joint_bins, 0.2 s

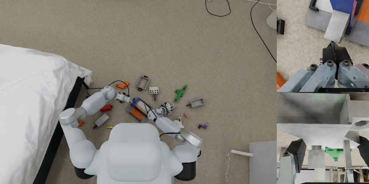R joints -42 66 -30 69 -101 -22 -71, 440 -293 23, 45 -55 -71, 77 64 -1, 69. L joints 12 -58 51 -64 3 -4 42, 479 70 73, 8 -49 -87, -92 30 -26, 0. Camera 43 -14 1495, 34 0 -94, 1 -100 0

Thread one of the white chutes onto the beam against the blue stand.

128 119 129 149 127 133 114 141 128 128 128 128 128 128 128 1
